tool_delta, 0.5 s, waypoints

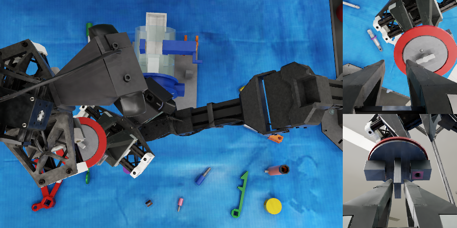R -107 505 61, -25 -94 -22, -77 5 64, 7. L -125 433 85, 7 99 12, 36 8 -93, 16. Camera 809, 2 98 21, 100 -2 0

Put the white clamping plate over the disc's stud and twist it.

R500498501500500500493 L449501499508508509540
